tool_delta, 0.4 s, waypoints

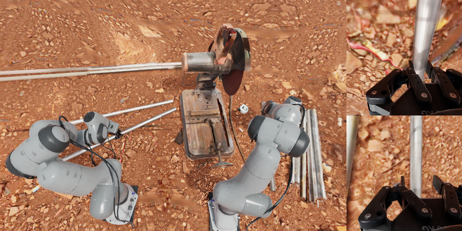R 693 1191 494, -4 96 -29, -99 0 13, 59. L -345 1225 529, 27 96 13, -47 1 88, 29. Camera 1249, 2 87 48, 100 -2 0

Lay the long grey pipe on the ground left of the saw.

R498499533500499500491 L501500504500500501471
